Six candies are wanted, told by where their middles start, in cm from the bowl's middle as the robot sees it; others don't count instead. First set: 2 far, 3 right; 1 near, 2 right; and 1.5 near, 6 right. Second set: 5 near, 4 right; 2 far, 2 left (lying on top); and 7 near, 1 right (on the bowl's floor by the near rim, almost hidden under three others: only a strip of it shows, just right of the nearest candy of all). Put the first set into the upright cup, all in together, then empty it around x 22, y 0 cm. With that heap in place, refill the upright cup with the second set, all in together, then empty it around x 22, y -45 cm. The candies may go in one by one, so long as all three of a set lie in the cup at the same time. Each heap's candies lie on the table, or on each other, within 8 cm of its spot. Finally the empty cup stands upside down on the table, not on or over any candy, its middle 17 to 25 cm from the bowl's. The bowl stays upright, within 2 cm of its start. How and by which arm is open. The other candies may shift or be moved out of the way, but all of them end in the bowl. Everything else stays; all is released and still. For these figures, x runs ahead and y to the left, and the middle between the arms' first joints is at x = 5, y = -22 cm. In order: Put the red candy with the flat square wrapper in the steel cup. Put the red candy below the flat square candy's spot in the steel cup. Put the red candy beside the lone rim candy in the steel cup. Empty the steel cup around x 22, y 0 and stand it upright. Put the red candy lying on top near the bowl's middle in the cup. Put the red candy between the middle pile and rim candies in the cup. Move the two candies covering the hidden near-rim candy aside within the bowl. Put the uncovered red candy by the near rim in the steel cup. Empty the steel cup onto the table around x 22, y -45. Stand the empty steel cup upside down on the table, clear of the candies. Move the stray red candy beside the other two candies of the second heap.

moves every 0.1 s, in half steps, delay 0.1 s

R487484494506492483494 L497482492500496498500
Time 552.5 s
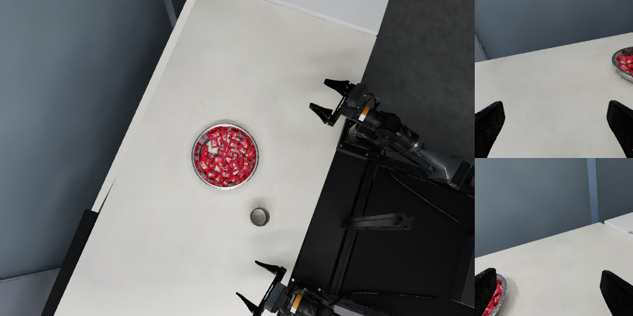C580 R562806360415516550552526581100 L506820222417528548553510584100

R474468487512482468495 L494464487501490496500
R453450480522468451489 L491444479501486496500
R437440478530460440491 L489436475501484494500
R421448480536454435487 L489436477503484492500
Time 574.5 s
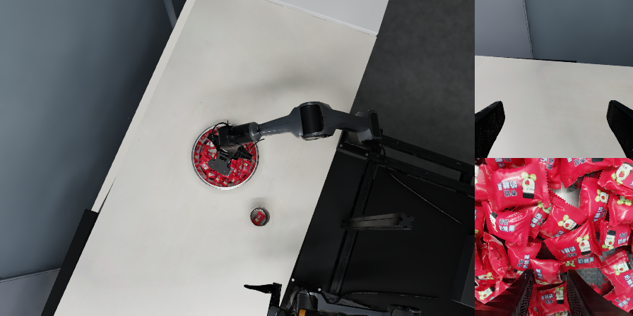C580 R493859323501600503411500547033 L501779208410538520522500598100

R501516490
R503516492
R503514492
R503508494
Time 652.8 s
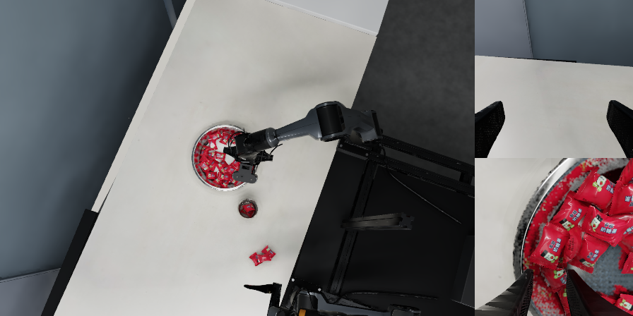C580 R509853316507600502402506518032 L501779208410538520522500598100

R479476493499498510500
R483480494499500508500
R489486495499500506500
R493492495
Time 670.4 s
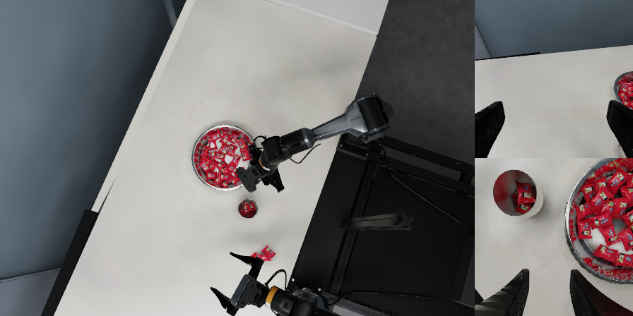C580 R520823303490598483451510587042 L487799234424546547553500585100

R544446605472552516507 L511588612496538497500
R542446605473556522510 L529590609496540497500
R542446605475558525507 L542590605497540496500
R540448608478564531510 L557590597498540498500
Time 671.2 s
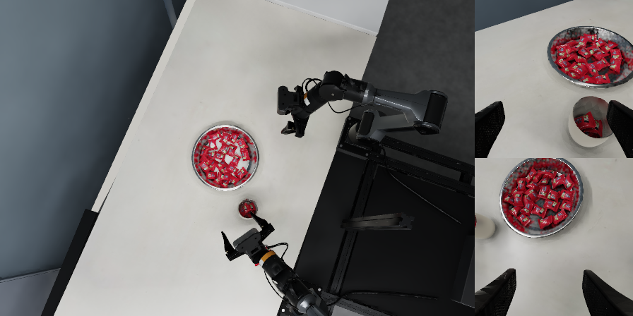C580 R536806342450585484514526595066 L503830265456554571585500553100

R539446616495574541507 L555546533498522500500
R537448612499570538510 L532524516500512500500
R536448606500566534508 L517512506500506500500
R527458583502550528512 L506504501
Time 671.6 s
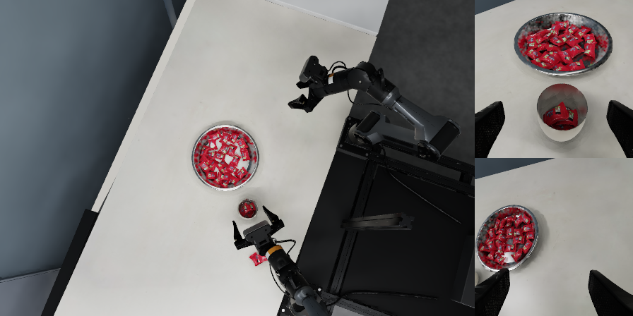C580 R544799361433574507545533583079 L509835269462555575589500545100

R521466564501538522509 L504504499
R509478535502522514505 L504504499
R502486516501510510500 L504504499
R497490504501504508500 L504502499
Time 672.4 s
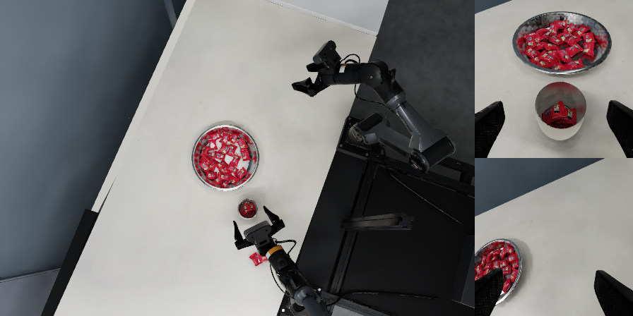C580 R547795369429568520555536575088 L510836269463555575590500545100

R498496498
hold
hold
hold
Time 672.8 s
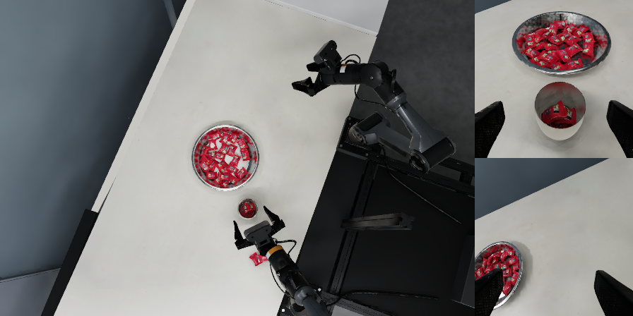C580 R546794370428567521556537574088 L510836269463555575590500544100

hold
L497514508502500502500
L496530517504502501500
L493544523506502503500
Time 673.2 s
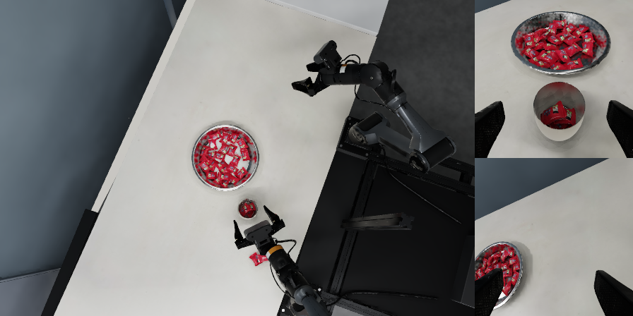C580 R546794369428567520555537575088 L510837270463554575590500544100

L492548527508500503500
L490550530511500505500
L488548532511500505500
L487542526511500505500
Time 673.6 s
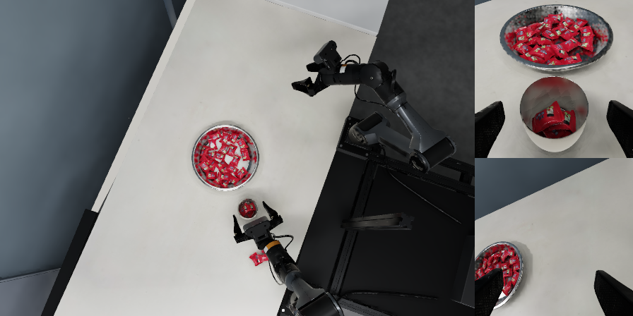C580 R546794369428567520555537575088 L509848275464551578591500542100

L487534522509498505500
L490518513507498505492
L491504509504498503492
L491496505504498503485
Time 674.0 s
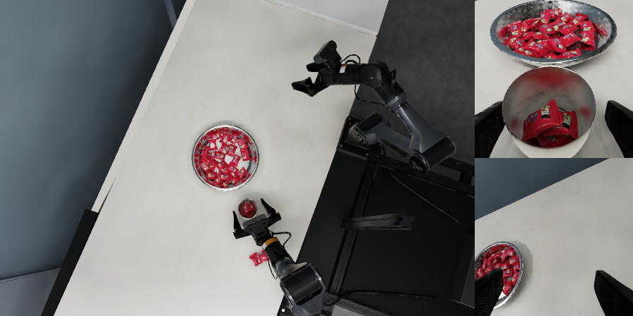C580 R546794369428567520555537575088 L509852278464548580591500541092

L490496503502496502485
L490496503502496502485
L490498501500498502485
L492498501500498502485
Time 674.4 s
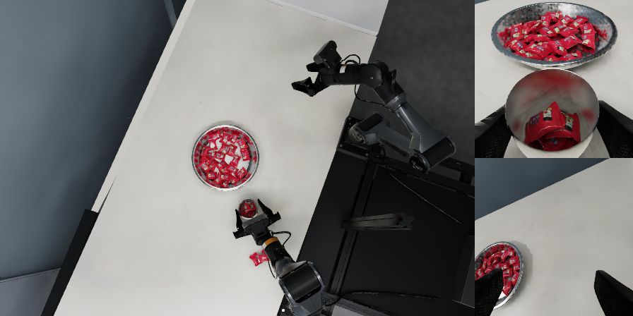C580 R546794369428567520555537575088 L508852278463547580591500542069

L494498501500498500485
L496498501500500500492
L496498501500498500492
L498498500500500500492
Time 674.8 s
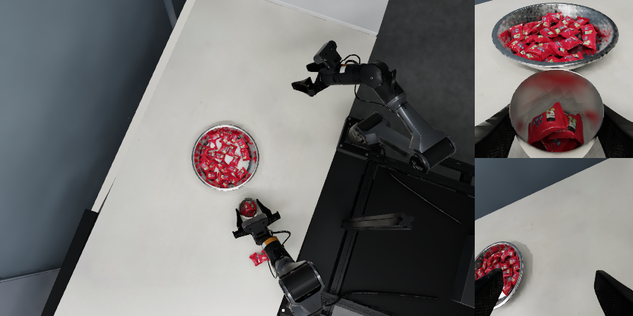C580 R546794369428567520555537575088 L508852278463547580591500542069

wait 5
L500474500
L502450500
L511424525495512509490
L523414549490524517490
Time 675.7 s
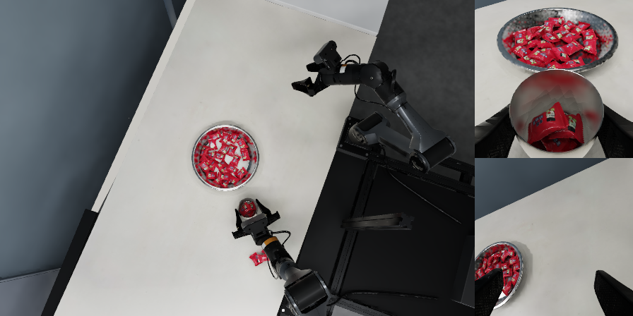C580 R546794369428567520555537575088 L507847278463548580591500542069

L539442584482542533490
L557476608476554546490
L565498625475560554490
L565510629477562557490
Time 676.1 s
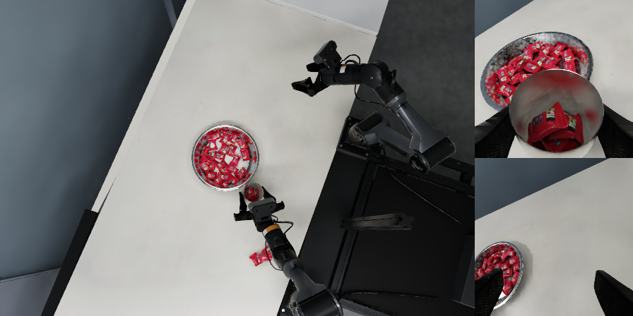C580 R546794369428567520555537575088 L512838291472549583596519521069

L566514631482560559490
L568512632484560563490
L568512636488558564490
L568510636493556566490
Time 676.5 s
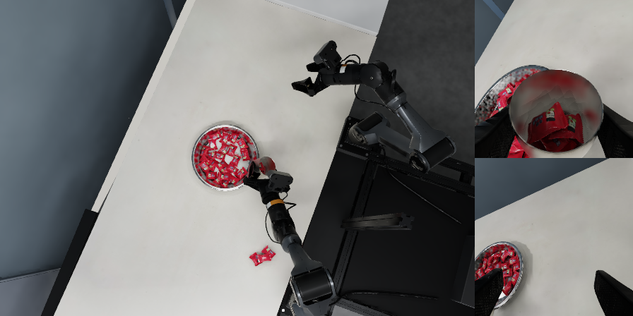C580 R546794369428567520555537575088 L523840316485551585582554482069

L568510630497554567490
L567512626499550567490
L560512603498546565490
L553512582496542563490
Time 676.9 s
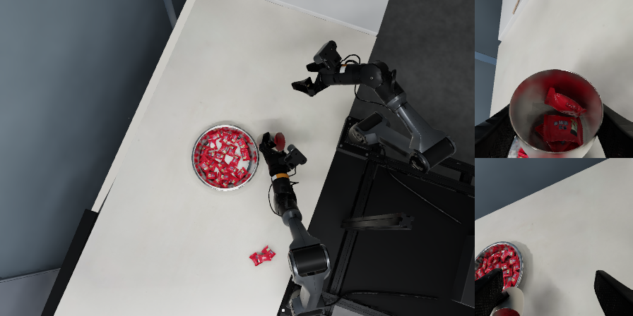C580 R546794369428567520555537575088 L531842334492548587554575463069

L544512555496540563490
L540512541494540565490
L538514529494540565490
L537514521494540565490
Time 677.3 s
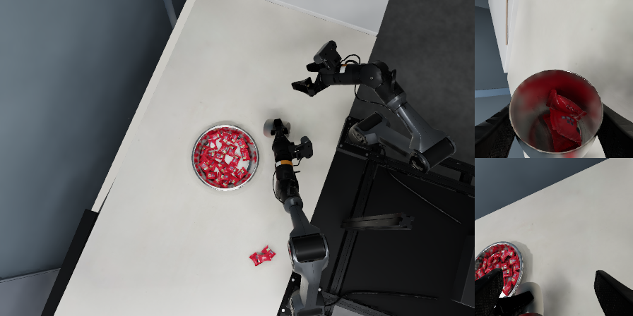C580 R546794369428567520555537575088 L537845344495549587511587452069

L537512517494538563490
L534512514494538563490
L534510514496538561490
L534510514498540559490
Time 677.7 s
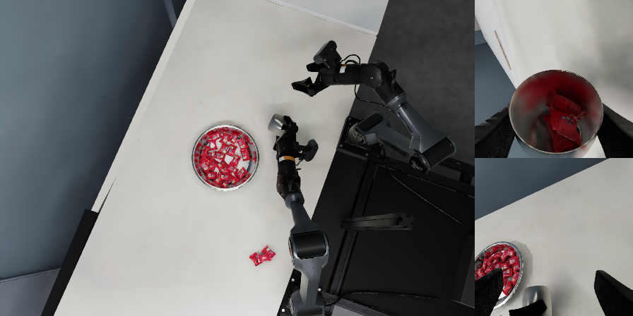C580 R546794369428567520555537575088 L540846346496550586470582451069

L536508511499538553490
L536506509500536548490
L536502509502534544490
L534500510502534542490
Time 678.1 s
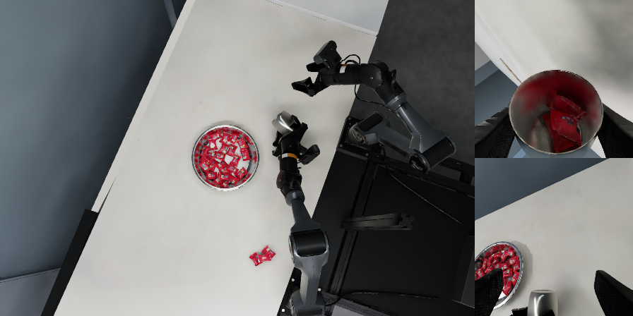C580 R546794369428567520555537575088 L543847347500550586443571458069

L534500510502534542490
L535500507504534542490
L537502507504534542490
L535502507504534542490
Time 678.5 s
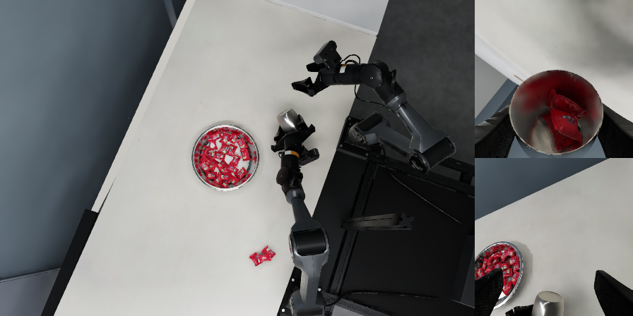C580 R546794369428567520555537575088 L546846348504550587422556471069

L535500507504534542490
L535500507505534540490
L537500505507536537490
L537500505509536537490
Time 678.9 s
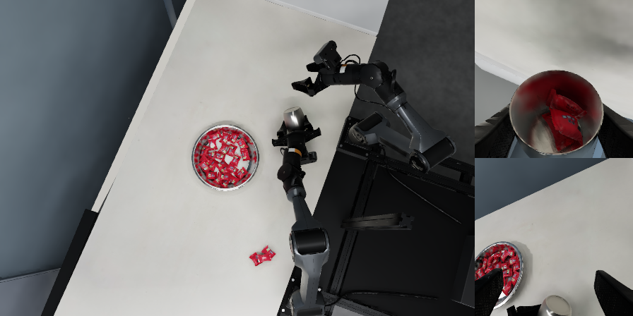C580 R546794369428567520555537575088 L550846350509549587407535490069

L539498503510538533490
L541494503512538529490
L541492503513540522490
L538490501515542520490
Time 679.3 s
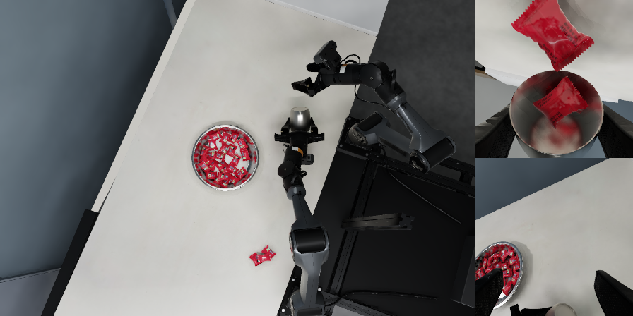C580 R546794369428567520555537575088 L555845350518547586402519511069

L536490497516542516490
L531492494516542514490
L531492494517542510490
L533490492517544508490
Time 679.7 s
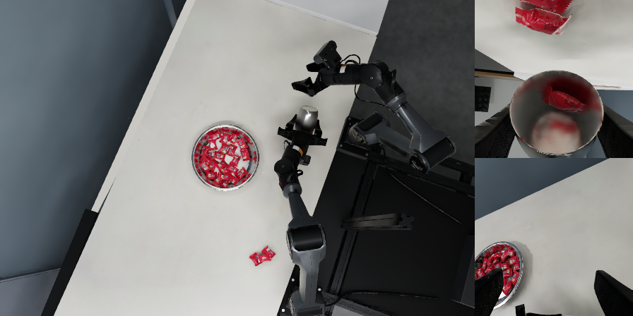C580 R546794369428567520555537575088 L559844350532543585405511531069

L529488492515540504490
L527488490514536500490
L523488491512532496490
L519488489511528494490
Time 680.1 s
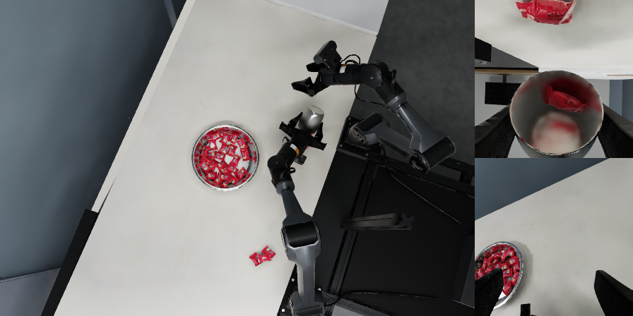C580 R546794369428567520555537575088 L563842350548536580413505550069

L517486490511526490490
L515486490511526489490
L515484490512524486490
L513484488512524486490
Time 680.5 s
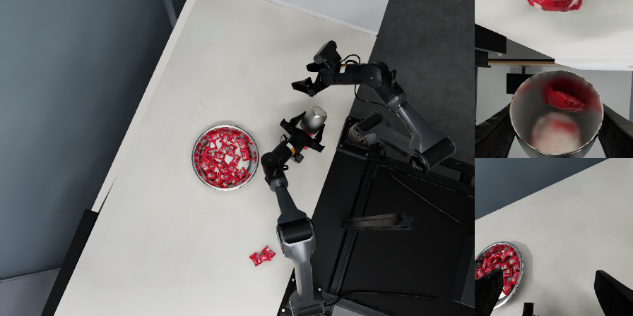C580 R546794369428567520555537575088 L565839349561528574422506563069

L513484488512524486490
L511484489512524486490
L509490491509516491490
L507494493505510493490
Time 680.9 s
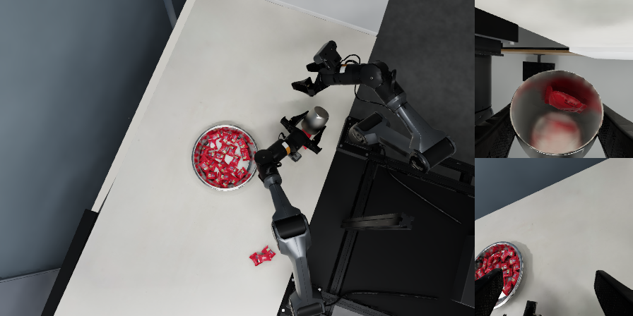C580 R546794369428567520555537575088 L566837348571520568430507571069

L507498495
L506498497
L504500497
L504500499
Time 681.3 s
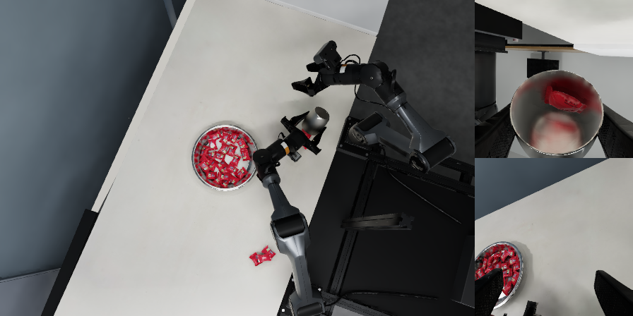C580 R546794369428567520555537575088 L566837347572519567431507572069

L504500499
hold
hold
hold
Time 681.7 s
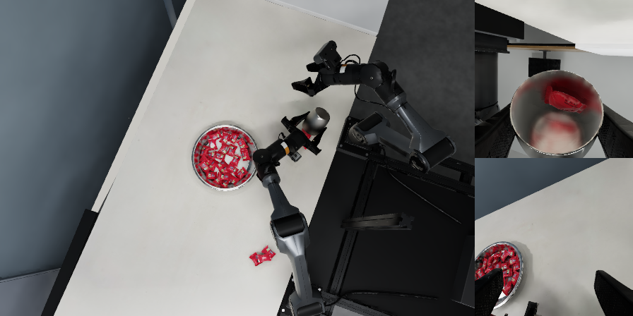C580 R546794369428567520555537575088 L566837347573518566432507573069

hold
L490494503499492490490
L478488505495486480490
L469486506494482471490
L465482507496480466490
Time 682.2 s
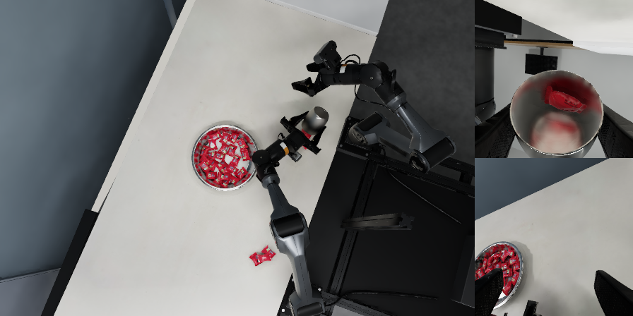C580 R546794369428567520555537575088 L564836348570514570429513569069

L459486463484478472490
L455492419473478479490
L484494474491492493490
L517488552519506504490
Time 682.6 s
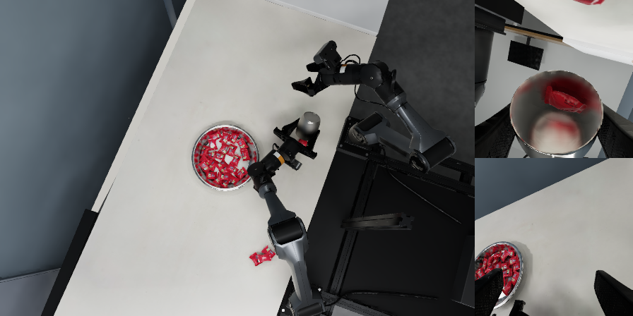C580 R546794369428567520555537575088 L559835342564512576425527560069

L507488521508502501490
L489496447485494492490
L501502474491498495490
L518496544512506502490
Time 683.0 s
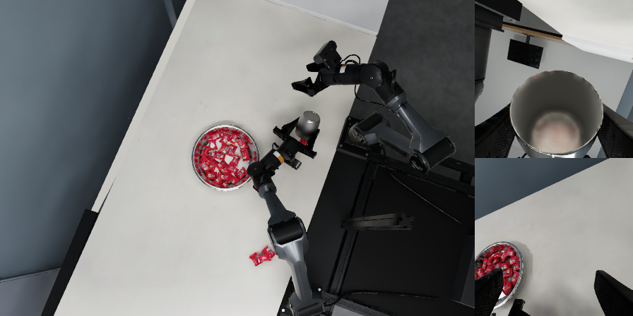C580 R546794369428567520555537575088 L559835342564511576425527560069

L519492554517508506490
L519498522506504501490
L512504498
L505504495
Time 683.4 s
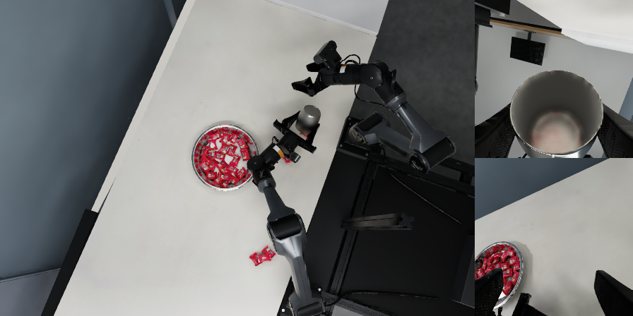C580 R546794369428567520555537575088 L560834348566508575425521563069

L506500497
L506500497
L506500497
L504500497
L504498499
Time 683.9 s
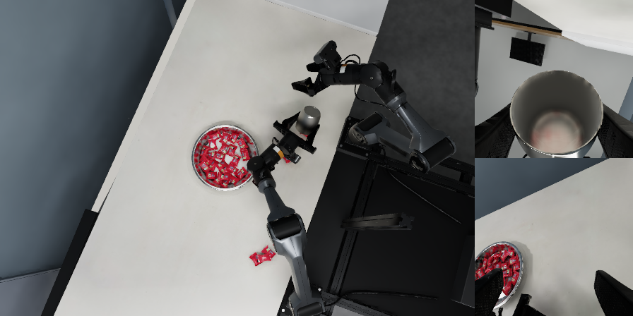C580 R546794369428567520555537575088 L560835347566508575426522563069

L504496499
L504494499
L502496500
hold
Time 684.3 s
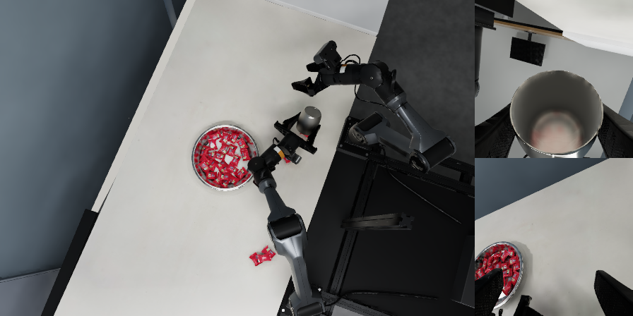C580 R546794369428567520555537575088 L560835347566508575426522563069

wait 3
L489484506505500507490
L477468509510502515490
R492518487489490493500 L452458516515500522490
R484534474478480485500 L430458523518498528490
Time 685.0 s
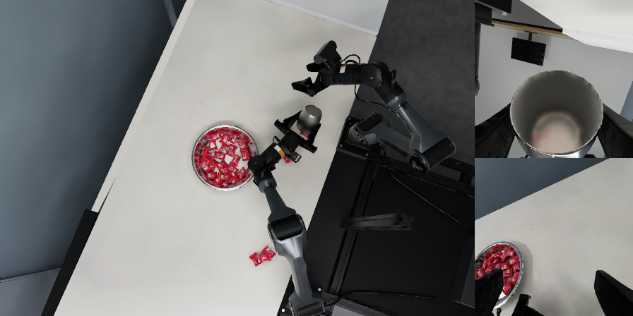C580 R546794369428567520555537575088 L560832348566508574426518564069

R476550459467470476500 L411472528516494530490
R474558453462464471500 L403488531514492530490
R476554455462466473500 L403506531510490531490
R481548460466468474500 L403518531508490529490
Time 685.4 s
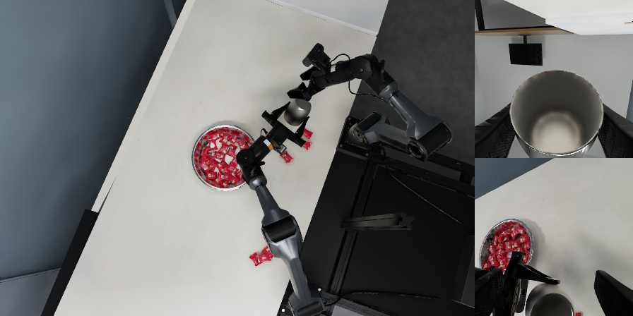C580 R543802364435576498549544575088 L547824353564509577423499564069

R488532473478478483500 L417518525507490525490
R496514484489486491500 L430516521507492521490
R499504494497492496500 L455516512502494514490
R500500498500494498500 L475516507499496508490
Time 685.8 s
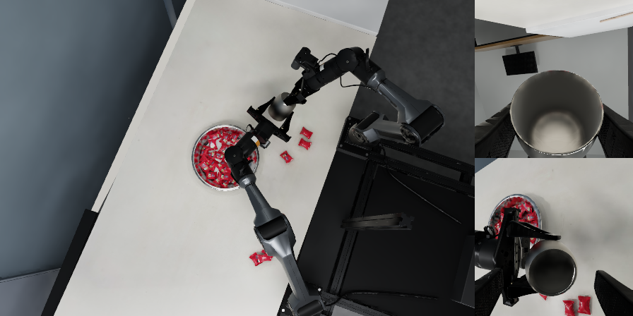C580 R541807360443580483547549574088 L535824357559512580422485560069

L484516504
L486516504
L488514504
L488514504
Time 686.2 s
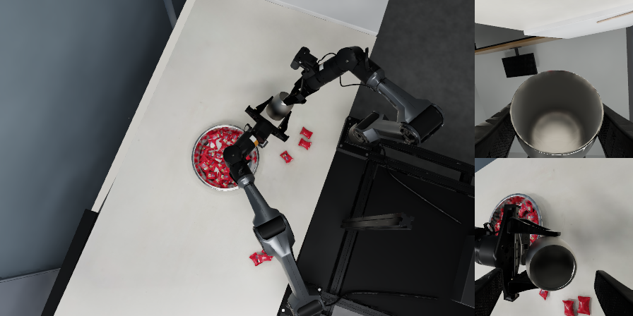C580 R540807360443580482546549574088 L535825357559513580422484560069

L488512502
L490508501
L494502501
hold
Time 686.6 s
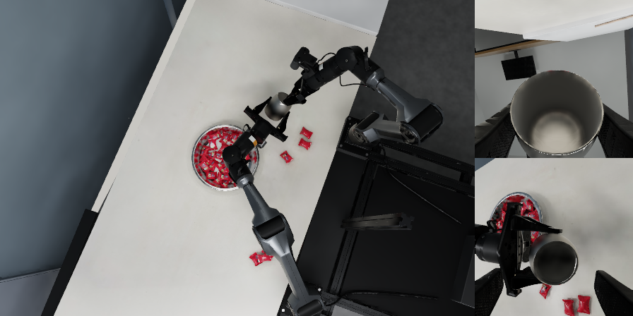C580 R540807360443580481545549575088 L533826357558514580421484560069

hold
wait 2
R490520499496500499500
R482540498494500497500
R473554495492498497500
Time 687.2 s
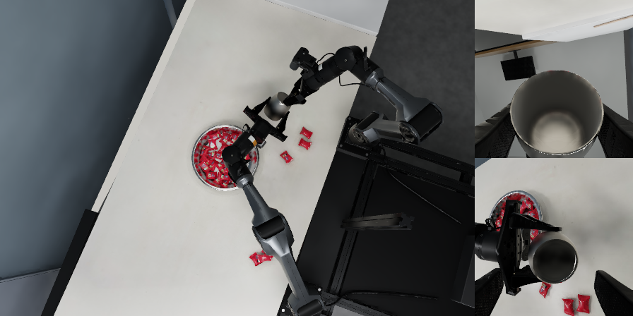C580 R540808360445581480545549575088 L533826357558514580421484559069

R469558494490500497500
R468552490490498497500
R470546488492498497500
R474542487494496497500
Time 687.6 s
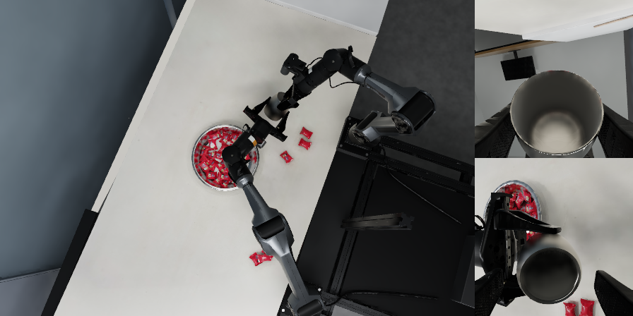C580 R535818358449582473544552573088 L533826357558514580421484559069

R476540487494498497500
R485528492
R491514495
R496506499500504502492
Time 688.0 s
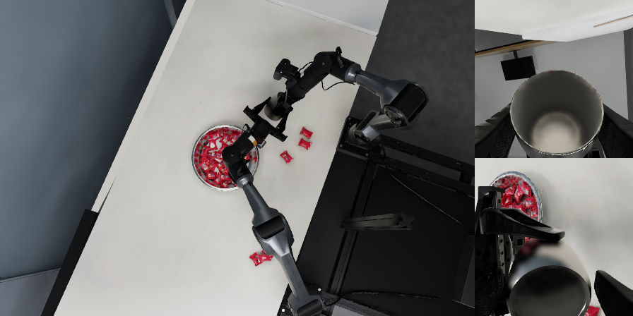C580 R533823356452582470543553573088 L533826357558514580421484559069

R496504501500504502492
R498502500500504502485
R498502500498504502485
R498502500498502500485
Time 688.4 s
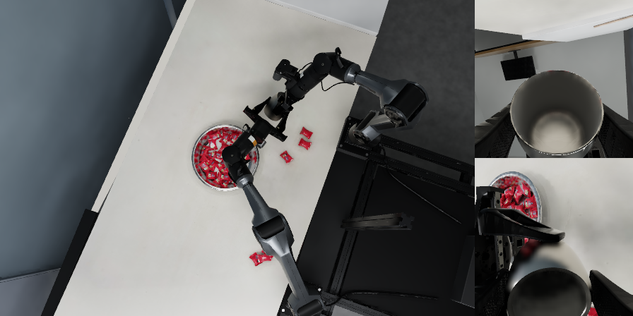C580 R533823355451582470543553573073 L533826357558514580421484559069

R500502502500502500485
R500500502500502500492
R500500502500502500492
R500500502500502500492
